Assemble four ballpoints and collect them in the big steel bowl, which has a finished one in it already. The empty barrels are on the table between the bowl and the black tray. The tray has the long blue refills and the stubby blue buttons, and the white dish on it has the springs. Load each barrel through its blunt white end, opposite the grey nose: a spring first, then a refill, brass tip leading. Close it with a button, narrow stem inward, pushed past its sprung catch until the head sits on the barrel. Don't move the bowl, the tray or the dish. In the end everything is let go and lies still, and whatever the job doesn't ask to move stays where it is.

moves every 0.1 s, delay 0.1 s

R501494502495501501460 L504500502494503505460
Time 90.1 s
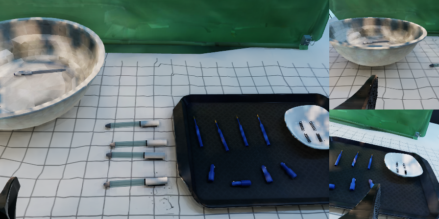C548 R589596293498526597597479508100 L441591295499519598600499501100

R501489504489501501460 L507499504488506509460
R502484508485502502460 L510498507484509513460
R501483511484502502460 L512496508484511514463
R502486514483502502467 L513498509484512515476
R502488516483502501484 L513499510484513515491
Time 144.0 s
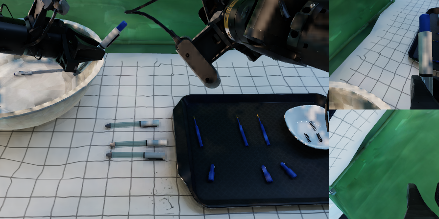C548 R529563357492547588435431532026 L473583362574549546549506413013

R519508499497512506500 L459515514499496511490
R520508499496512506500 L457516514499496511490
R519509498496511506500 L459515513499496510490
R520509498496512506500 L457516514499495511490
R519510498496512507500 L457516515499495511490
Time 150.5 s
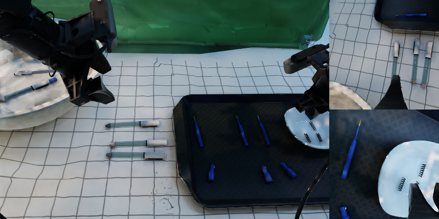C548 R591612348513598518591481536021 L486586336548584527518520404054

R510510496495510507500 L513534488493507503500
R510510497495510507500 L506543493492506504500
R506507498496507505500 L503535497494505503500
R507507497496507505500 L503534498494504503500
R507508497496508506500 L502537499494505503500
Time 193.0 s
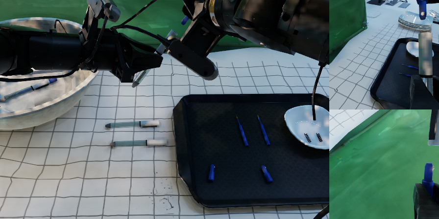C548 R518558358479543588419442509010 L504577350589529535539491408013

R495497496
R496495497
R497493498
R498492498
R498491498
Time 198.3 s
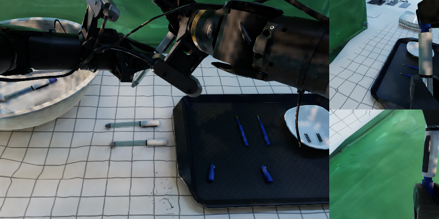C548 R512563355478541589420441508010 L504577350589529535539491408013

R498505498
R497505498
R497505498
R497506498
R499503499
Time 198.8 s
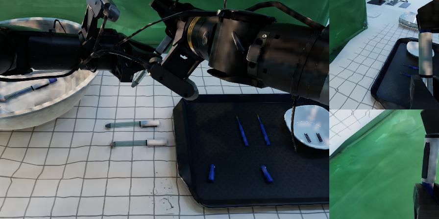C548 R512564355479540589420441508010 L504577350589529535539491408013

R501501500
hold
hold
hold
hold
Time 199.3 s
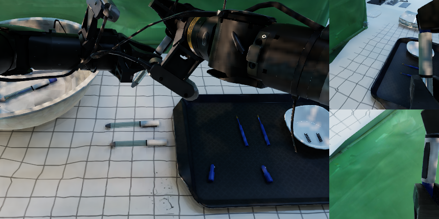C548 R512564355479540589420441508010 L504577350589529535539491408013

hold
hold
hold
hold
R500500500499500500517
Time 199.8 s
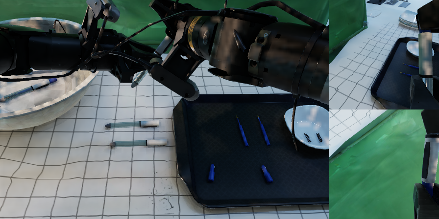C548 R512564355478541589420441508010 L504577350589530535539491408013

R500500500499500500517
R500499500500500500512
R501497501
R501497502
R501497501
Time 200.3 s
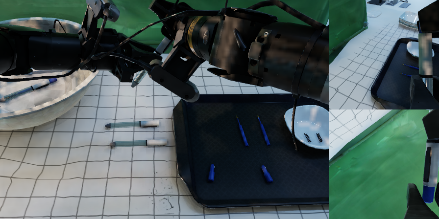C548 R512565355478542588419441508025 L504577350589529535539491408013

R501498501
R510488505
R521478509
R522476509
R523479505500503502500 L486504505500499504490
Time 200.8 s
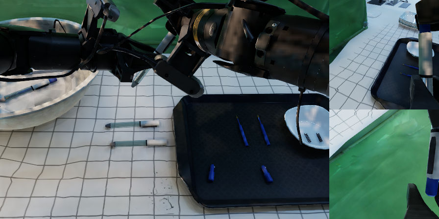C548 R516561357479542588419442508025 L504577350589529535539491408013

R522487502499506505500 L473508510500497508490
R520493501498507505500 L467509512500497509490
R521500499497510506500 L462512513500496511490
R521506497496512507500 L461513513500497511490
R519509497496511507500 L464513511499497510490
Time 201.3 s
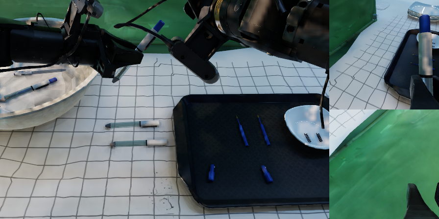C548 R522559358483542589424437516025 L492579355584538540544498410013

R518509497496511506500 L462514512498497511490
R518509496496512506500 L461516513498496511490
R518508496496512506500 L463516512498496511490
R518508495496512506500 L462516513498496511490
R518509495497512507500 L460516514498496511490
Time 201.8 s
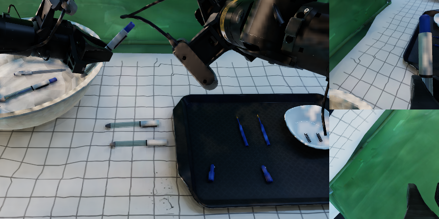C548 R527563357492546588434431530026 L477582360576549544548504412013

R517508495497511506500 L462515513498496510490
R517508495497511506500 L461516513498496511490
R518509495497512506500 L459517513498496511490
R517508495497511506500 L462516512499496510490
R517508495496512506500 L460516512499496511490
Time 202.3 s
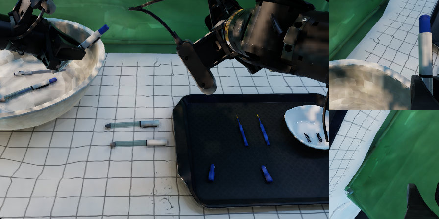C548 R533567356500549587445427541026 L462586366566558548551511415013

R518509495496512506500 L459516513499496511490
R517509495496511506500 L461515513498496511490
R517511494496512507500 L459516513498495511490
R518512494496513507500 L458516513498495511490
R518511495496512507500 L461515512498495510490
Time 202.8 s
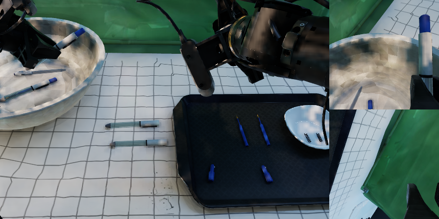C548 R536570354506553585458424550026 L447590371555567551553519418013

R519511495495512507500 L460518513498495511490
R520512495495513507500 L459521513498495512490
R519511494495512506500 L461521512498495511490
R519512494495513506500 L464528511496494511490
R519513494495513507500 L465534511495494512490
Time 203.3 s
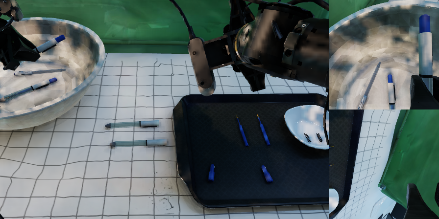C548 R541574353513557581472424558026 L434597375544574551554524419013

R518512494496512506500 L470533510495494511490
R518513494495512506500 L477538507494494510490
R518514494495513506500 L483543504493494510490
R518513494495512506500 L488541503494495509490
R518514494495512506500 L492545502492496508490
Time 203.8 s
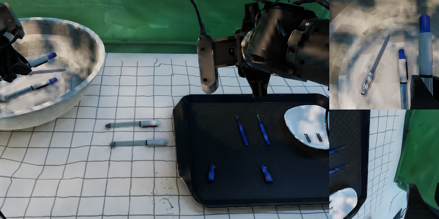C548 R546577352519562576489424564026 L425611378530583547556524421013

R518515494495512506500 L496548500491496508490
R517514494495512506500 L497546499491497508490
R519516493494513507500 L497536499495498506490
R520518492493515508500 L497528499498499504490
R522520492493516509500 L497519499
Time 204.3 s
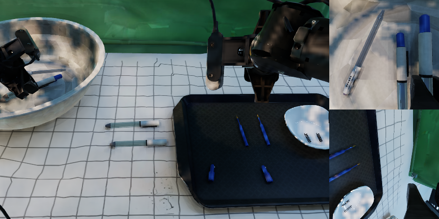C548 R552582351523568570506427569026 L425625377523589540557521420013

R522520492493517509500 L497513500
R522521491493517509500 L498509500
R522521491493517509500 L499508500
R522521491492517509500 L499507499499500501514
R521521491492517509500 L499507499499500501509
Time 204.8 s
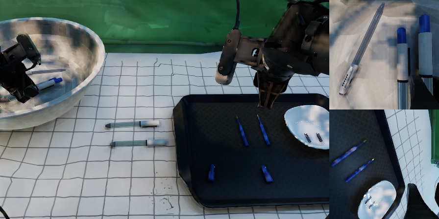C548 R559588349527576560531435569026 L425627377523589540557521421015

R519518491493515508500 L500491499500502501506
R516516491494513507500 L500475499501503501500
R515515492494511506500 L501462499502505501500
R512512493495509504500 L500463499503504501500
R512513493495509504500 L506462495503505500500
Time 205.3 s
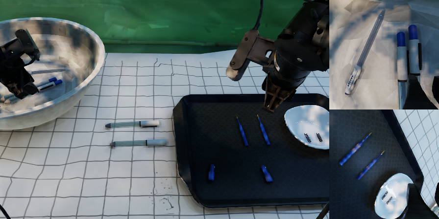C548 R564592347528582551548442566026 L426620377524588540555522419022

R513514492495509505500 L514462490502505500500
R514515492494511506500 L519460487502506500500
R511512493495508504500 L516469489502505500500
R510511493495508504500 L521477485500505499500
R511512492495509504500 L527482481499506498500
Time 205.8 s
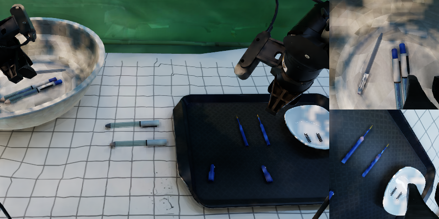C548 R568595346527585545558448563026 L431607375526587543550526417022

R513514492494510505500 L533481477499506498500
R511512492495508504500 L527483482500505498500
R511513492495508504500 L529483482500505498534
R511513492494509505500 L532484480500505497534
R512514492494510506500 L536483477499505497521
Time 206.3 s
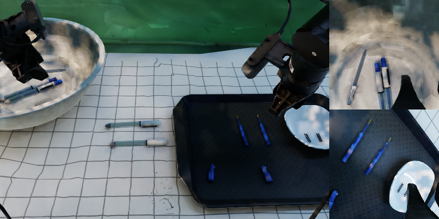C548 R572598345526588539568455558026 L442601368530586540544525414052

R510511493495508505500 L528486482500504497500
R510511493495508505500 L528485482500503497500
R510512493495509505500 L531485480499503497500
R512514492495510506500 L535483478499504497500
R509512493495508505500 L528485482499503497500
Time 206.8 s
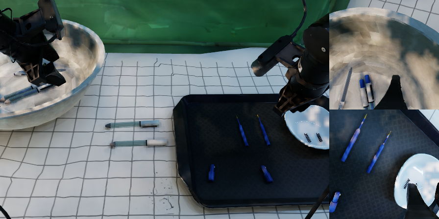C548 R575602344524592532577462551026 L455595361535585539538525411055

R509512493495508505495 L528486481499503498500
R509512493496509506495 L530485479499504497500
R510513493495510506500 L535484476499504497500
R508511494496507505500 L527487481499503498500
R507510495496507505500 L527487481499503498500
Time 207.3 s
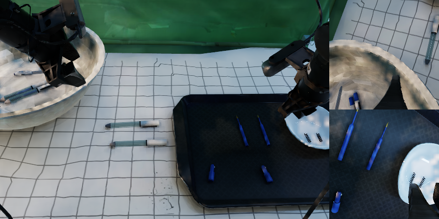C548 R579605343521594526585469543021 L468589354540584537533525409055

R508511494496508506500 L529487479499504498500
R510513494496509507500 L533486475498505498500
R507511494496508505500 L525489480498504499500
R507511495496508506500 L525496480497504499500
R508511495496509506500 L528503478496505500500
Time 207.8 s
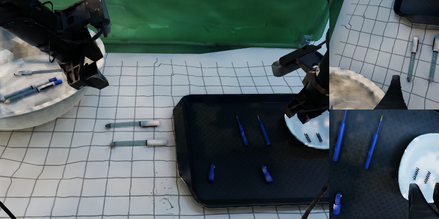C548 R582608341517596521590476535021 L480585347544583534528523407055

R510512494496510507500 L533507475495507500500
R510513494496510507500 L525520480493507501500
R510513494496510508500 L515531486492506503500
R510513494496510508500 L508541491491505503500
R506510495496507506500 L504533495493504503500
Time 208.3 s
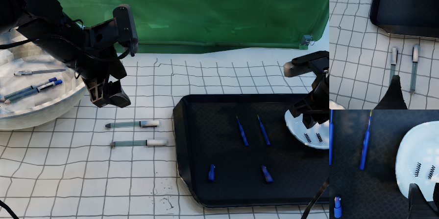C548 R587611340511598515596486523021 L490593340546586522519515403055

R506510495496507506500 L502534497494504503500
R507511495496507506500 L502536499494504502500
R508512494496508506500 L501540499493504502500
R506510495497506505500 L501534499494503502500
R504512495497505505500 L501529499494503502500
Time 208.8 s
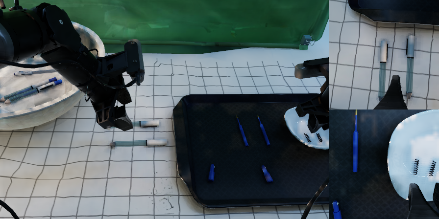C548 R590615339506599510599492513021 L490608339543590511513507401055

R503513496498504504500 L501524499495503501500
R503513496498504504500 L501522499496503501500
R502512496498503503500 L501518500497502501500
R502510497498502503500 L501515500497501500500
R501508497498502503500 L501513499497501500500
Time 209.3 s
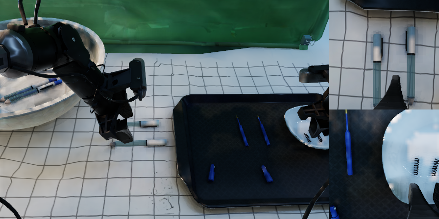C548 R591618339503600508600496508021 L490617338541591505509502400055

R501508497498502503500 L501511499
R501507497498501502500 L500511499498501500500
R501507497499501502500 L500510499497501500500
R501507496 L500511499497501500500
R501506497 L500508499
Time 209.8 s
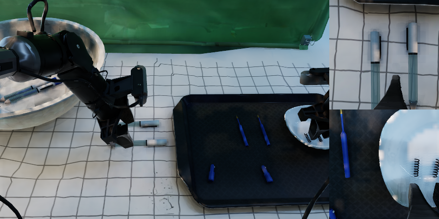C548 R592620339502600508600498506021 L490621338541591502508499400055

R500505497 L500504500
R500504497
R499504497
R499503497
R499503497
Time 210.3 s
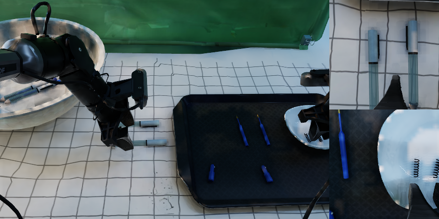C548 R592621338502600508600498506021 L490622338541591501507498400055

R500503498
R500502498
hold
hold
hold
